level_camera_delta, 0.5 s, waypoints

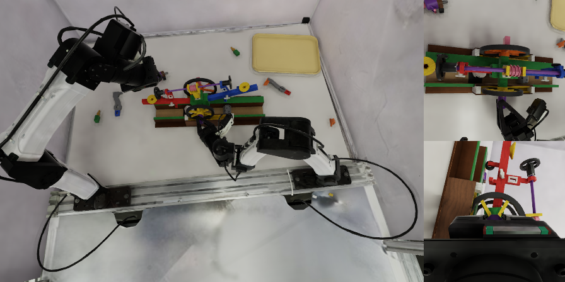R -57 795 386, -50 7 87, -16 -99 -2, 21. L -171 559 405, 30 84 45, 93 -36 7, 30. Camera 885, -1 93 36, 100 2 0

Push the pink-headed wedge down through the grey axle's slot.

R500497502499501501512 L500500500500500500501
